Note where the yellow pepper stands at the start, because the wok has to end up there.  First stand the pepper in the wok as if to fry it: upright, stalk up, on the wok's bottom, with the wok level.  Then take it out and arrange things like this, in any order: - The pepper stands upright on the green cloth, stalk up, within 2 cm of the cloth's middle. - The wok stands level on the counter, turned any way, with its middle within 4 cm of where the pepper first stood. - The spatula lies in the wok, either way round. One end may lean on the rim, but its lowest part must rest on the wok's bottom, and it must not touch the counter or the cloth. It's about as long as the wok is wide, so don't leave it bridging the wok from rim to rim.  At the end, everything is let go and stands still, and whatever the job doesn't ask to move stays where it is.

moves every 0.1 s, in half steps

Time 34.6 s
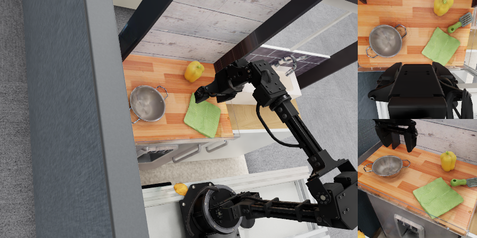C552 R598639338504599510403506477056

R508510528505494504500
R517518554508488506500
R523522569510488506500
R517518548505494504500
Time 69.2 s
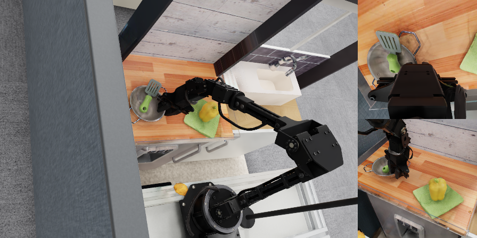C552 R585672341479598503403479511018

R496498499500498500489
R498498499500498500491
R500500500500500500494
R498500499500500500495
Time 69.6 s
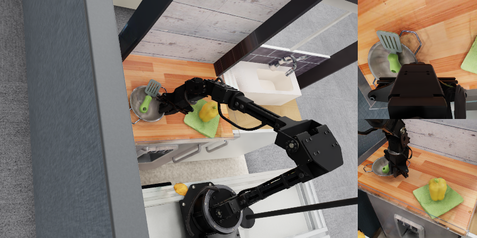C552 R585672341479598503403479510007

R500500500500500500495
R500498500500500500495
R502484504500500500504
R503470505
R506462508
R507454514
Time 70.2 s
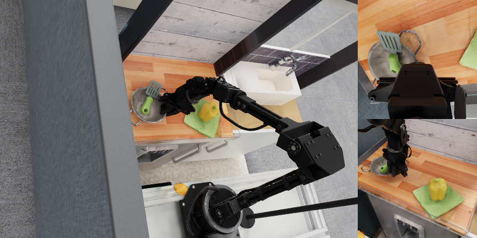C552 R585670340480598499402480509007

R504466514507502501500
R504484511
R504492508
R504492508
R504492508
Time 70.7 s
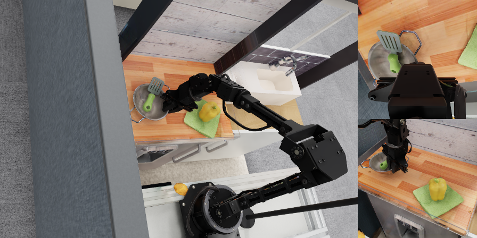C552 R585667340479598500403479509007

R502492507
R502494507
R499496504
hold
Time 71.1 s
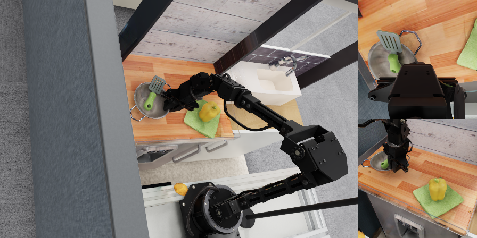C552 R585667341479598501403479509007

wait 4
R502490501
R504480501
R515480510500504500500
R526486519500510500500
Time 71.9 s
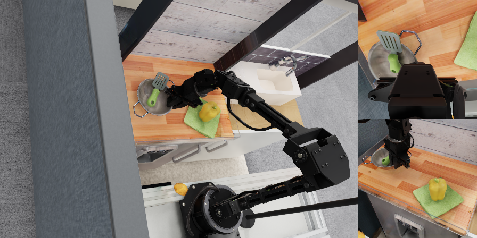C552 R586664342479598502403479510007

R545494533498516499500
R557496544500518500500
R553500540499516502500
R554502538497516500500
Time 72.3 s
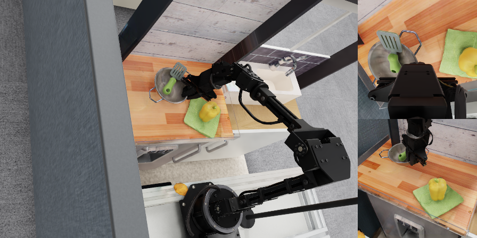C552 R596661351480598507405479523007

R559504539496518499500
R553504537497516500500
R554504538497516500500
R556504539497516500500
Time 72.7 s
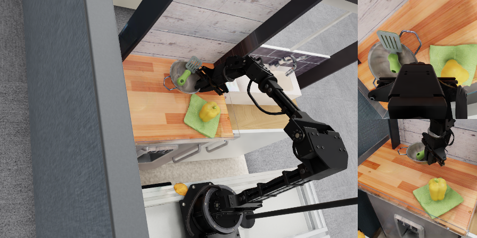C552 R605660358481598509408479534007

R551504536497514500500
R551514533497518500500
R548522533497518500500
R536520523497514500500
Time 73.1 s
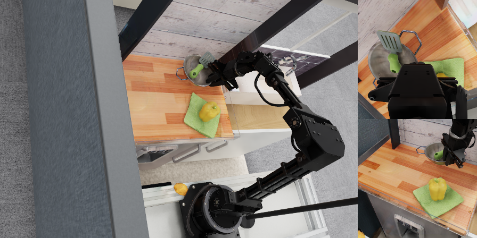C552 R616661366483598511413479545007

R521530512497506503500
R512538508
R510538506
R506532502
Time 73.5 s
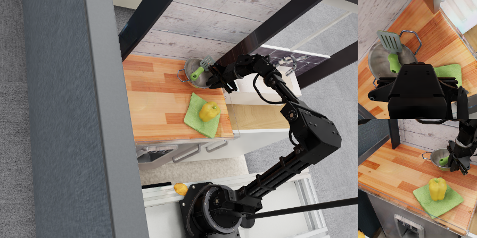C552 R619666367482598510415480548007

R500528500
R498524499
R498524496
R498524496
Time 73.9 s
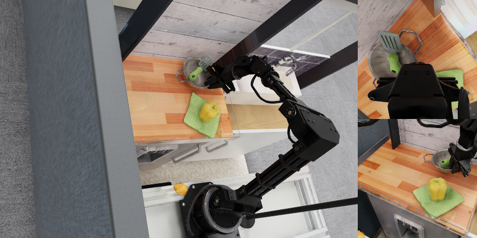C552 R620669368483598511415479548007

R498526496
R497524495
R496518492497498500517
R496514492497498500517
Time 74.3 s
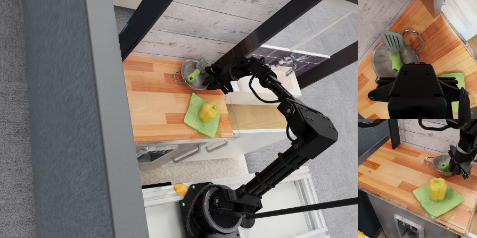C552 R620671369483598512415479548016

R496512492496498502512
R496512492
R496510492
R496512492
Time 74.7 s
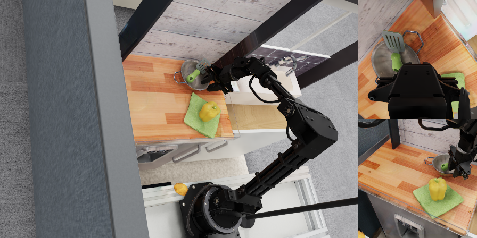C552 R620671369483598512415479547022

R498510493
R498506496
R498504496
hold
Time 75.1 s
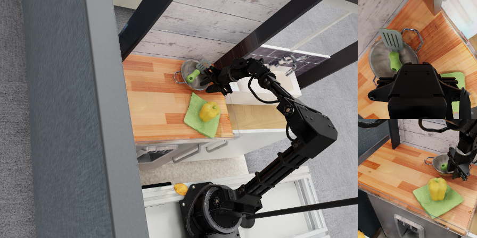C552 R620672368482598510414479547022

hold
R507464498
R514430496
R520412486503502500533
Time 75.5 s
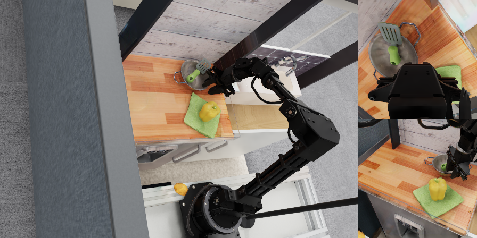C552 R620667365480598507414480548028

R524402481507504498533
R522410458505502497521
R521420439505502497505
R513450456
